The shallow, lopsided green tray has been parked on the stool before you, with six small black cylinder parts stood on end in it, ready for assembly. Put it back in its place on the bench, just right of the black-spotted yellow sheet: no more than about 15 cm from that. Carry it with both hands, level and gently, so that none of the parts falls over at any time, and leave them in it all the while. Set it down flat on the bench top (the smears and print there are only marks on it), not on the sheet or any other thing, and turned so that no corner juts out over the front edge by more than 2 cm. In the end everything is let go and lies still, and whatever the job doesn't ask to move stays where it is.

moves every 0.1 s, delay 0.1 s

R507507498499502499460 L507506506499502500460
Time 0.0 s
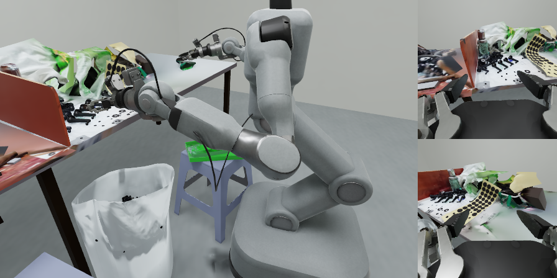C529 R457570606403524501501500600101e614588586 L407576453419527553555500584100e548585378

R515514495498504497460 L513513512499503499460
R521521492497506496460e528491490 L520520518498505498460e509485485
R523522491497507496460e532486491 L523522521498506498460e508480481
R524524489498506494465 L524524520497506498464
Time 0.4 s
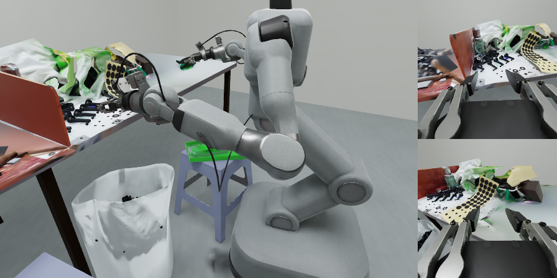C529 R463576605404527507509503600053e620587582 L412581458422528556559501581054e550583376

R524522489498507495479 L524524521497506497475
R525523489497507496492e528487487 L524523521497506498489
R524524489497507496500e529480493 L523522521498506498500e503488490
R524525488498506494500 L524524521498506497500e501487489
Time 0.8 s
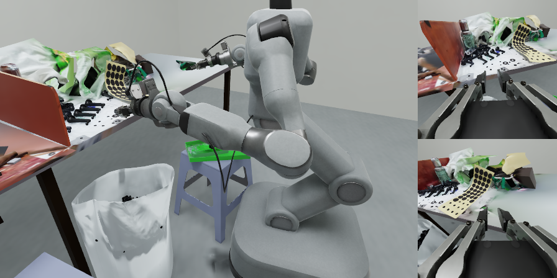C529 R473585602407534517520506598025e631583576 L421590466428532561565502576024e553579372

R523524487497506495500 L523524520497506498500
R523524489497506495500e521485489 L523523520497506498500
R524524489497507495500e521481494 L523523520498506498500
R524525488497506495500 L524523521498506498500
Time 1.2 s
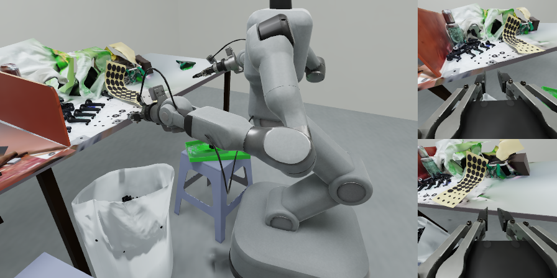C529 R482595599412541525530507595024e640578571 L430599474433536565571503571024e553576370

R523524487497506496500 L524524520498505498500
R524525490497507496500e515488488 L523523520498506498500
R524524489496507495500e514486491 L523524520498506498500e497498498
R523525489496506494500 L521524519498506498500
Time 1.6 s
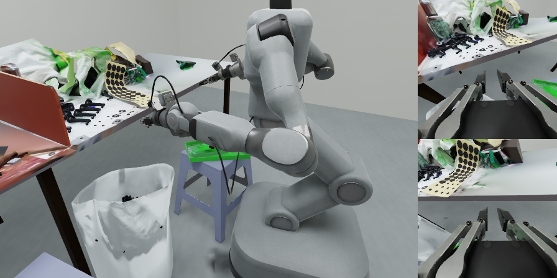C529 R492605595418547532540508591024e646573566 L439608482440540569576503564024e554576370

R522523489497507496500 L521524518497505498500
R524525490497508496500 L522524519497505498500
R523526489496507495500e510492486 L522523519498505498500
R523524490496507496500e508492488 L521524519498506498500
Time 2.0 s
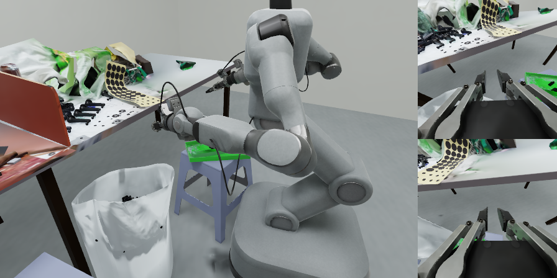C529 R501615592425554538549508587024e651570559 L448617490446544572581504558024e552576370

R523525490496507496500 L521525519498506498500
R524526490496507495500 L520524519498505498500
R523526491497507495500 L521524519498505498500
R524526491497508495500 L522524519498506498500
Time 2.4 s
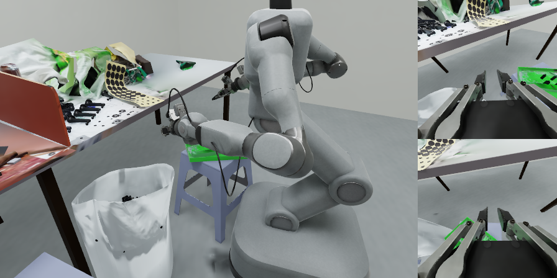C529 R510624589432560542558508581024e653568554 L456627497453547574586504552024e551579372

R524527491496508495500 L521524518498506498500
R523527490496507495500 L520525518498506498500
R524527491497507495500 L521525519498506498500
R524526491497508495500 L521525518498505498500
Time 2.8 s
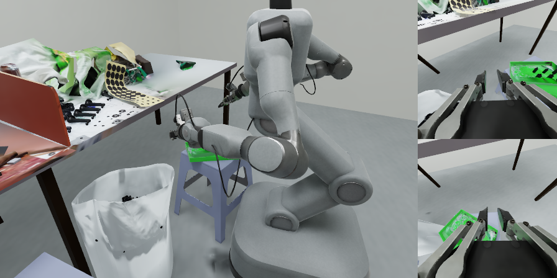C529 R520634585441566546567507574024e655568546 L464637504460551577590504544024e549582375

R524527491497508495500 L521525518498505498500
R523527491497507496500e501499493 L521525518498506498500
R524527491497507495500e501498498 L520525518498506498500
R524527490497507495500 L519525518497505498500
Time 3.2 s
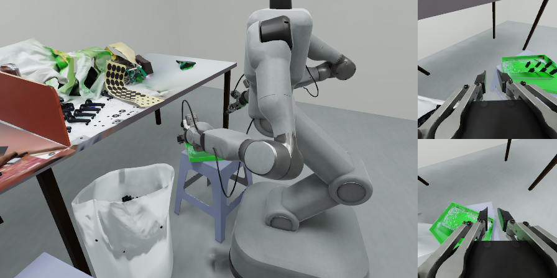C529 R529644583451571550575505566024e656567541 L473647512468554578593503537024e548587380

R522526491497507495500 L520526518497505498500
R522526491497507495500e499502499 L519523517498505498500
R513516494498505497500e499502509 L512516510499503498500
R509512495499502498500 L509512508499503499500
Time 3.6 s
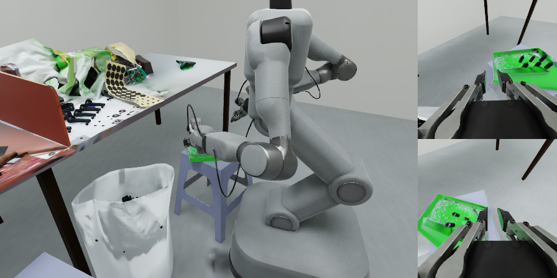C529 R538654579461576551581503558024e655568539 L480656518474557578595501530024e546591384

R509512497499503498500 L509512508499503499500
R511513496498503498500 L510512509499503499500
R508510496498503498500e499501509 L507510507
R507508497499502498500e499502513 L506508505499502500500
